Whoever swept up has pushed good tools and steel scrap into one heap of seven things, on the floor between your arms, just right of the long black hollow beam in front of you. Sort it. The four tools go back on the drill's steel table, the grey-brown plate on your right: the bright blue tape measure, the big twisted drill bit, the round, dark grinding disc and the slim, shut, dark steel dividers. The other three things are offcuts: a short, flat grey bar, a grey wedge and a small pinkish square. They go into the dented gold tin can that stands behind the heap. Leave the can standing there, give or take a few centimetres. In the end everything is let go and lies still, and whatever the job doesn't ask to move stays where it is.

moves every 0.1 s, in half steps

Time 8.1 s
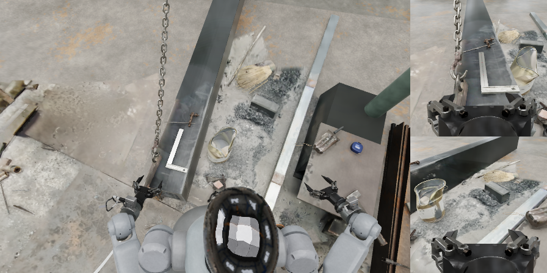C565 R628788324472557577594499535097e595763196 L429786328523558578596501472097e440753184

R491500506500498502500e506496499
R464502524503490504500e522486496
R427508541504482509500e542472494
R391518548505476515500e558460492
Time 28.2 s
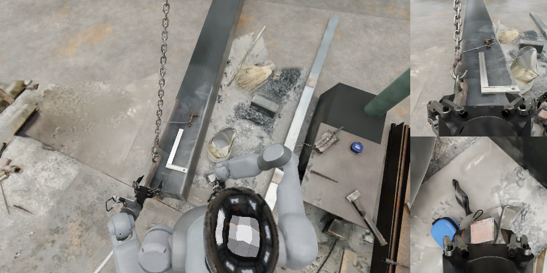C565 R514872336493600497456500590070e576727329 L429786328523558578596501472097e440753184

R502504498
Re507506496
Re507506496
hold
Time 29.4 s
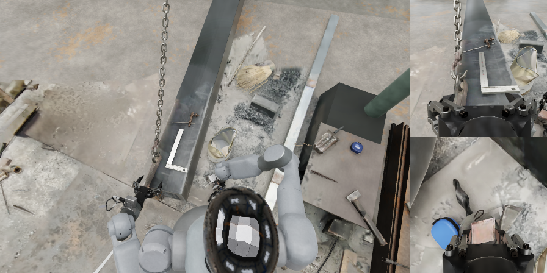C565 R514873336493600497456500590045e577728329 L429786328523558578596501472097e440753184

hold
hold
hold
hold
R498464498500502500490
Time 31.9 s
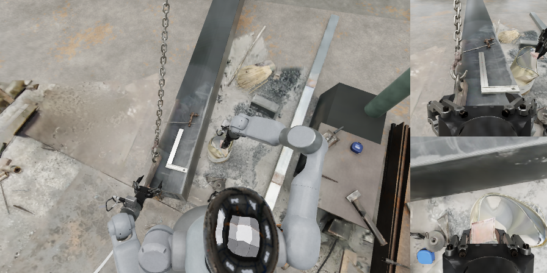C565 R522820385478597506542504591045e589689331 L429786328523558578596501472097e440753184

R509498525500506500490
R507496523500506500490e476486505
R507498523500506500490e473482506
R508498521500504498490
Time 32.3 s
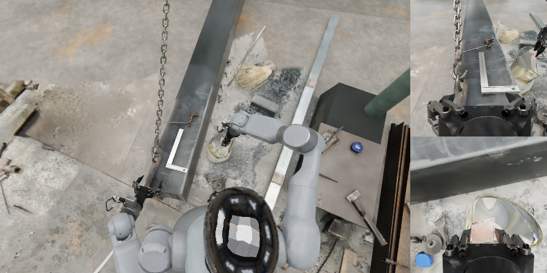C565 R522820388477597506545505589045e585687331 L429786328523558578596501472097e440753184

R507498517500504500490
R505498515500504500490
R505498513500504500490e482488502
R505498513500506500490e478484502
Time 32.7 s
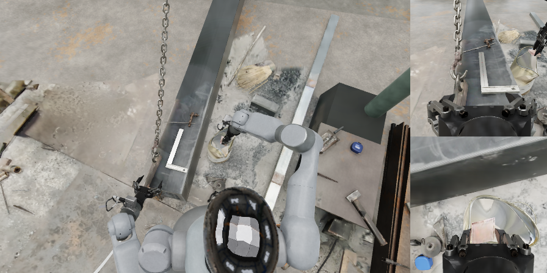C565 R523820390477597506548506588045e583687332 L429786328523558578596501472097e440753184

R507496515
R506498511
R504496507
R501498504
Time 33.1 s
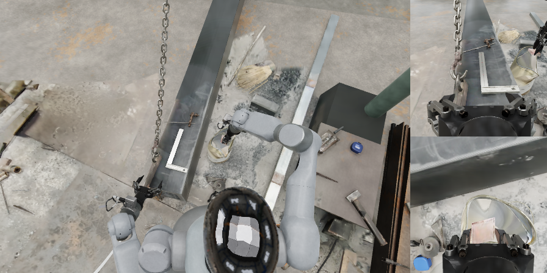C565 R523819392478597507549505587045e582686332 L429786328523558578596501472097e440753184

R501498504
R501498504
R503498504
R501498504
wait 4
R501526504
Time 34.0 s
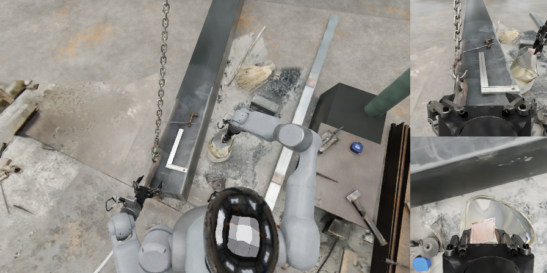C565 R523820392477597507549505587045e581687332 L429786328523558578596501472097e440753184

R502552508496498501490
R505570505494498499490
R503566516
R499564516500498498490
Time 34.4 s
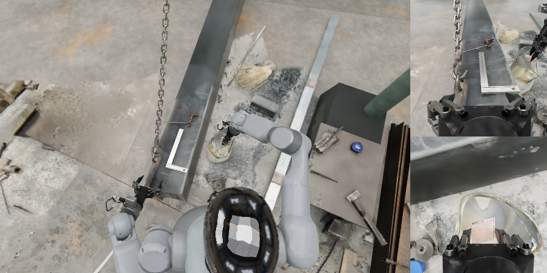C565 R524832394477597504548507588045e576697334 L429786328523558578596501472097e440753184

R498566513
R496566513
R496564513
R494564511
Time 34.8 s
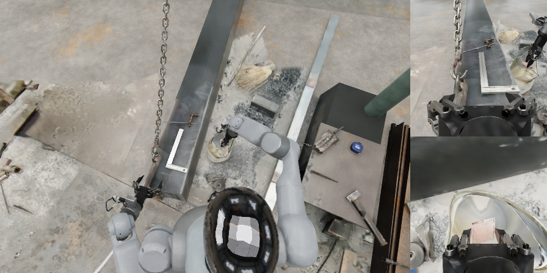C565 R523845396478597504547508588045e570710334 L429786328523558578596501472097e440753184

R494564509
R491560508504502497490
R491552508
R493540506e489550488
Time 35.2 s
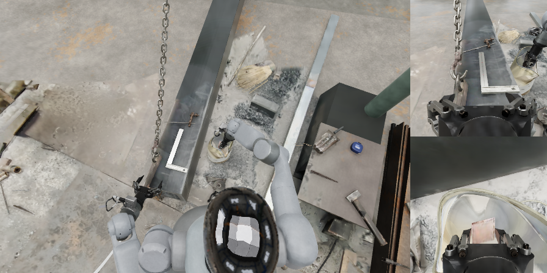C565 R521857397479598505548506588045e565722332 L429786328523558578596501472097e440753184

R497534505504500499490e498540488
R491526504504504501490
R494522501
R494518499
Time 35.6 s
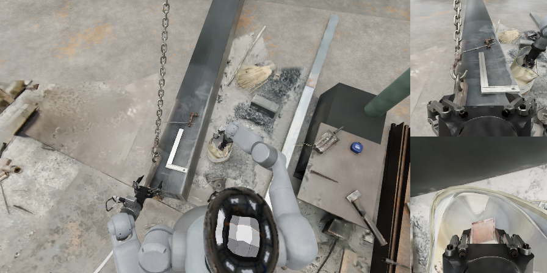C565 R521862398480598507548504588045e564728330 L429786328523558578596501472097e440753184

R494514499502502502490
R496512499
R497514496
R499514496
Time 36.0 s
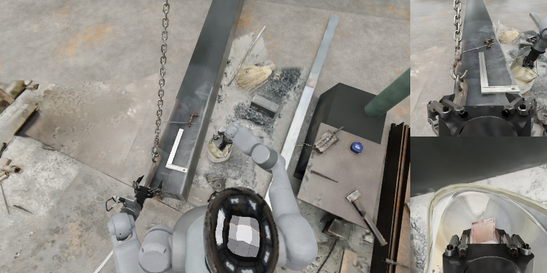C565 R520864398479597508548503587045e564731328 L429786328523558578596501472097e440753184

R496508499
R498506498
R498508498
R497506496500500500514
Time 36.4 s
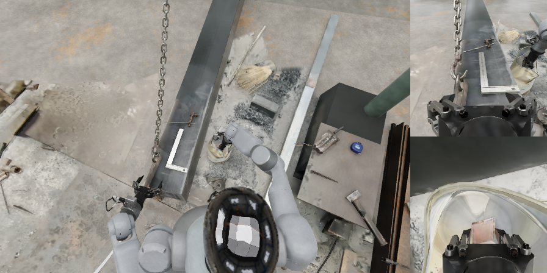C565 R520866398479597509548502588045e564733328 L429786328523558578596501472097e440753184

R495502497500502500514
R500502498500502500512
hold
R504502497
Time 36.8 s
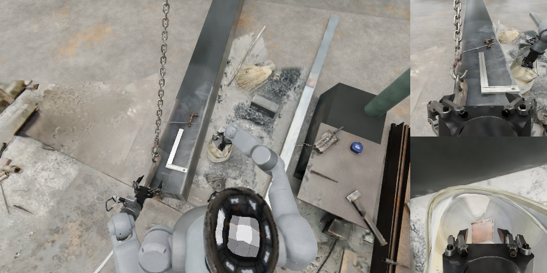C565 R519865398479597509549502587057e564733328 L429786328523558578596501472097e440753184

R502502498
hold
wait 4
R507462496496498501500
R516422497492496502500
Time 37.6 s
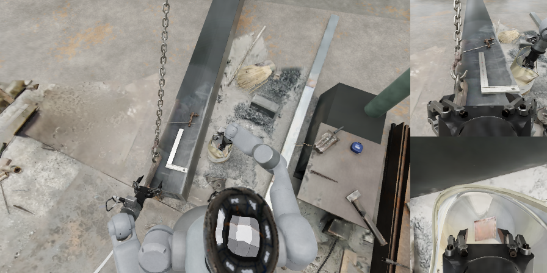C565 R520861397479598507548504588057e567729329 L429786328523558578596501472097e440753184

R523390502494498501500
R520388490494500501500
R510388478
R510388480
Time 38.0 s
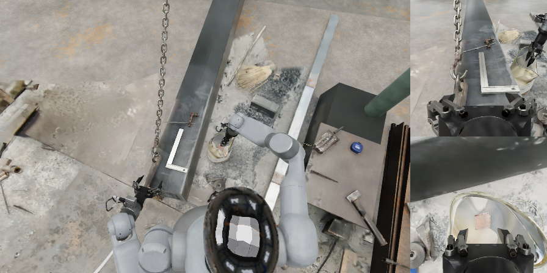C565 R523838396479598504548507587057e580709332 L429786328523558578596501472097e440753184

R505388473500500502500
R502392469503500504500
R494436450498512500505e529416490
R493478434495526497505e497426496
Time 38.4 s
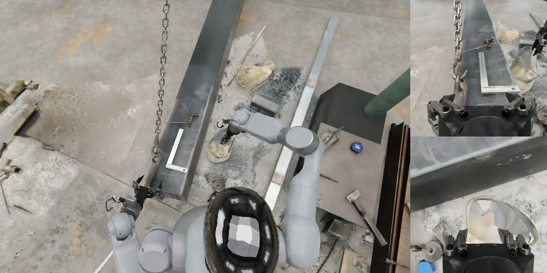C565 R522820390477597506556507583060e589693331 L429786328523558578596501472097e440753184

R500516420494524491507
R498524421494522493505
R493526426493522495507e492486500
R488526429493522497505e478480504
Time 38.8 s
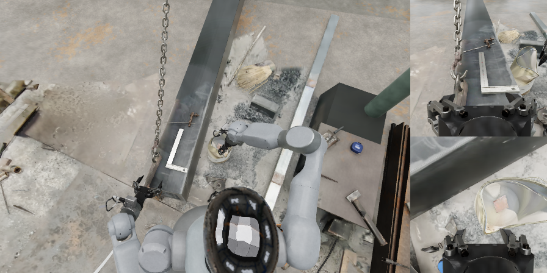C565 R521825375482598506571508570068e588689331 L429786328523558578596501472097e440753184

R495532436497520495506
R494536432497520495500
R493536434495524495507
R489534437495526497505e487516505
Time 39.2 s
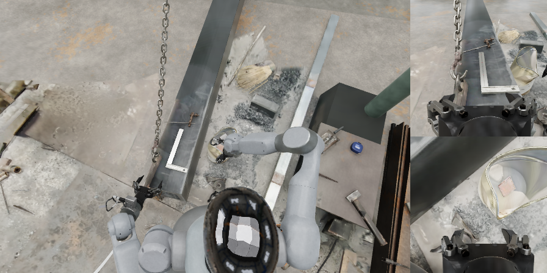C565 R520831363487599507582507556075e586691332 L429786328523558578596501472097e440753184

R488536439497528496508e489524504
R493540436497528495506
R489542435497528496508
R488540441497528496505
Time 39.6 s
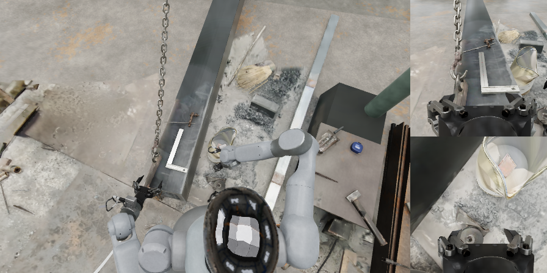C565 R519840352492599508593504536083e585698332 L429786328523558578596501472097e440753184

R488544439497526496507e521582492
R489544445499526496505e530594486
R489524464498516500500
R489518476498514500505
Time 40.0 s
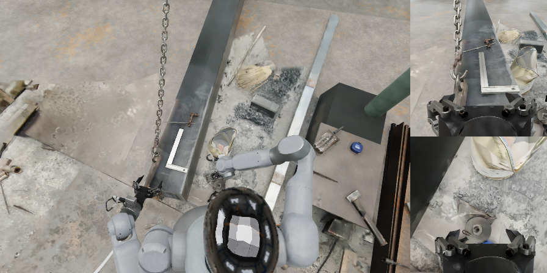C565 R517847342496600508598502522089e588711331 L429786328523558578596501472097e440753184

R493524475500518498500e517560484
R495530466500516498500e522572479
R494514483500510502500
R496508491500508500500
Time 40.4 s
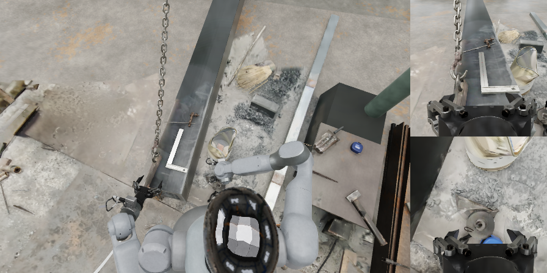C565 R516851337498600508599501513093e590721328 L429786328523558578596501472097e440753184

R498512488502510500500e513540483
R496514482500508500500e516548480
R497510484498508500500
R495506497502506500500
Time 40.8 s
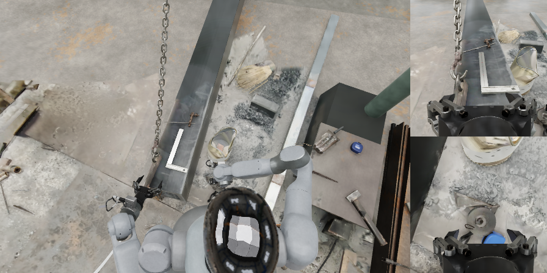C565 R516854334499600508600500507093e592727325 L429786328523558578596501472097e440753184

R499508494502506500500
R498508492e511530484
R498508492500504500500e513534481
R498506492498506500500
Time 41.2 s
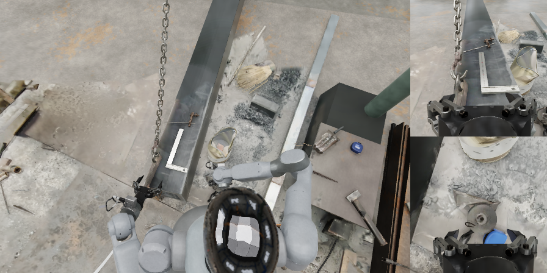C565 R516855332500600508600500505093e593732323 L429786328523558578596501472097e440753184

hold
hold
Re505508495
Re505508495
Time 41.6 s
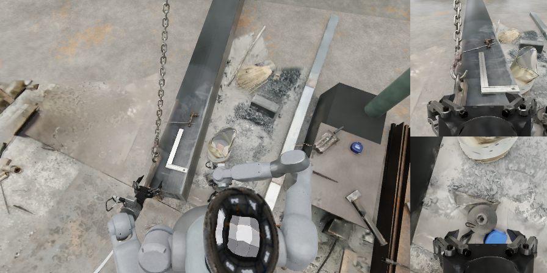C565 R515855332500600508600500504093e593733323 L429786328523558578596501472097e440753184

hold
hold
hold
R501530504
R502558508
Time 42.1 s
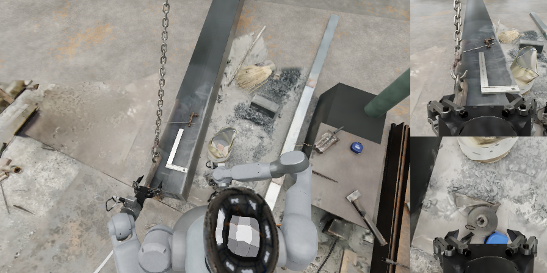C565 R515859333499600508600500503093e592735322 L429786328523558578596501472097e440753184

R503568504
R501558504
R501546504
R500538502e493532485
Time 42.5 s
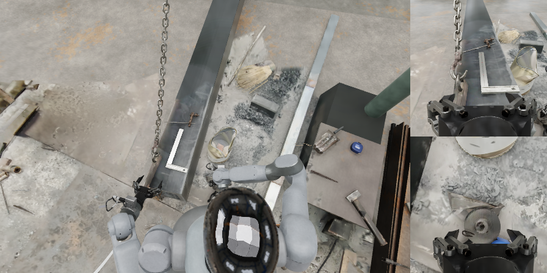C565 R516870335500600508600500503093e589740320 L429786328523558578596501472097e440753184

R500532500e495530485
R498524498
R496518503
R494516501
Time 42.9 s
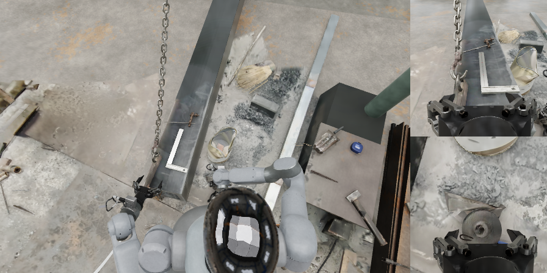C565 R516874335500600508600500503093e588744318 L429786328523558578596501472097e440753184

R496514499
R498512498e500518488
R497512496e503520485
R500510498
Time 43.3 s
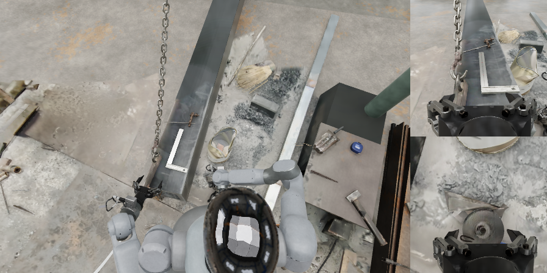C565 R516877335500600508600500504093e587747317 L429786328523558578596501472097e440753184

R500506502
R500506500
R498506498
R495504497
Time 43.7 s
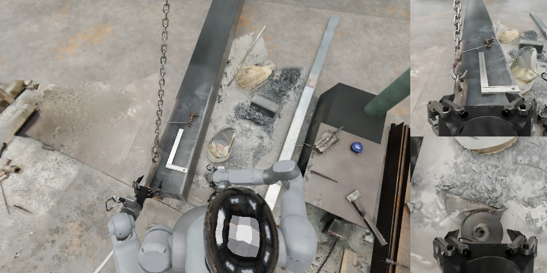C565 R516878335500600508600500503093e587747316 L429786328523558578596501472097e440753184

R495500497
R495500497
R497500496
R497500496
R497500496
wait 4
R500500500500500500460
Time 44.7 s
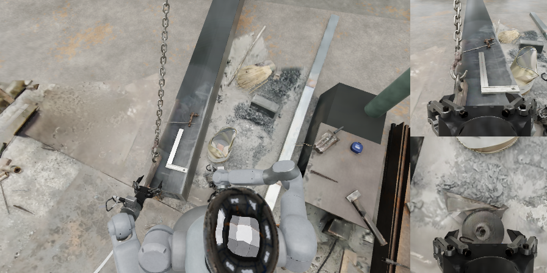C565 R516878335500600508600500503087e587748316 L429786328523558578596501472097e440753184

R500500500500500500460
R500500500500500500460
R500500500500500500460
R500500500500500500460
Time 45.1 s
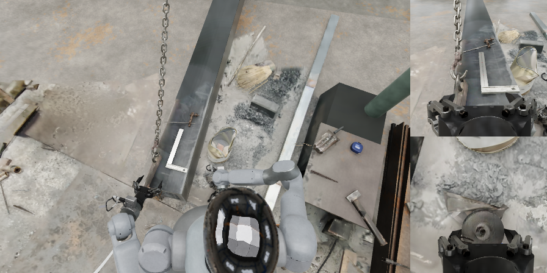C565 R516878335500600508600500503081e587747316 L429786328523558578596501472097e440753184

R500500500500500500460
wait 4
R500462500500496500490
R500424500500492500490
R511404506500478500490
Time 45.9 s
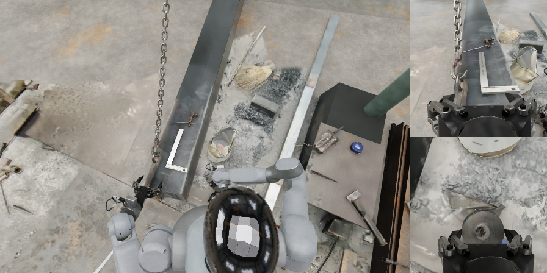C565 R516868335500600508600500509081e591742318 L429786328523558578596501472097e440753184

R527406503498466498490
R555416501498462498490
R571424500498462498490
R585430497496464499490
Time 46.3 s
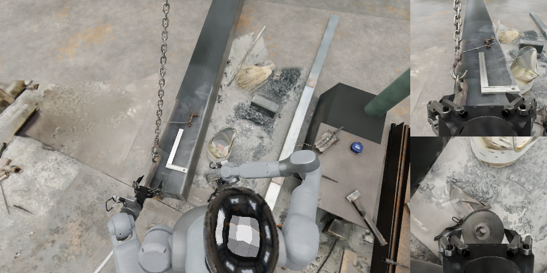C565 R526851335498600505593500536081e603727321 L429786328523558578596501472097e440753184

R584428499498464498490
R586428501498464498490
R583428498496462499490e555390487
R586430499498464498490e548382484
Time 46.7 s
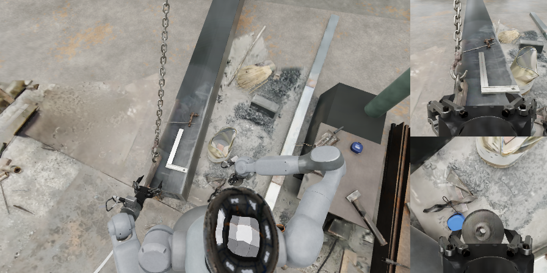C565 R541836336497600503579500561081e615708318 L429786328523558578596501472097e440753184

R591432496497462496490
R585442489496466499490
R585450495498468498490
R581462488497472496490e503400477
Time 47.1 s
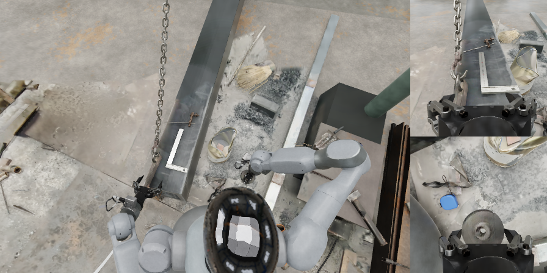C565 R556824336496600501561502580081e619684314 L429786328523558578596501472097e440753184

R578466490497474496490e505418474
R573472489498474498490
R574474491498474498490
R571478490498476500490e495434475
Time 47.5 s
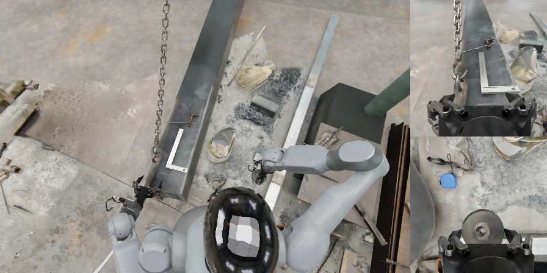C565 R570818334496600499542502591081e621671307 L429786328523558578596501472097e440753184

R572478494498476500490e480428482
R584484489497474496490
R582488490498474498490
R578492490498476500490e492462481
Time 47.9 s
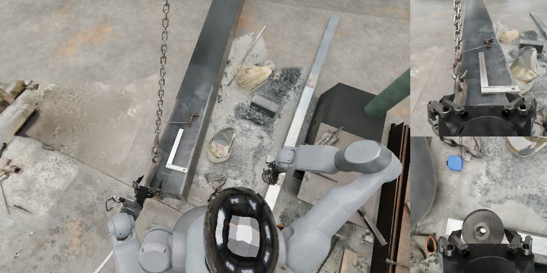C565 R584815332495600497523504597081e620660303 L429786328523558578596501472097e440753184

R578494492498478500490e494470483
R584498491498476498490
R580500494500478500490
R580500492500478500490
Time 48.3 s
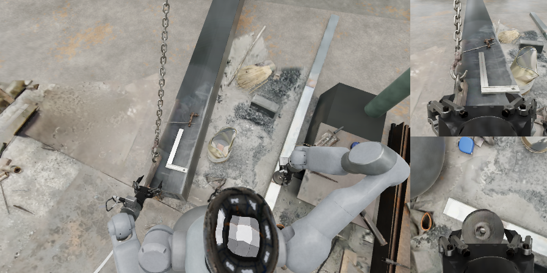C565 R599814331495600496503505600081e621656299 L429786328523558578596501472097e440753184

R580500490498476502490e536504464
R580500492498478502490e543512459
R576500495500480502490
R576498493500478502490
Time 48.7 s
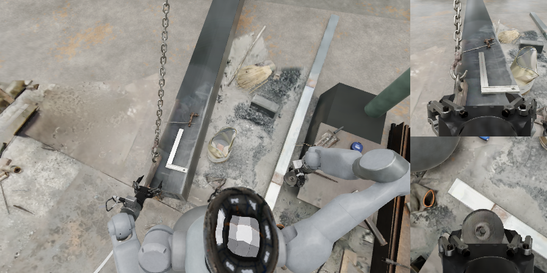C565 R613814329494600494484505599081e627658293 L429786328523558578596501472097e440753184

R578498490500478502490e542518455
R580500492500478500490e551526447
R572502494501478504490
R574500493501478504490
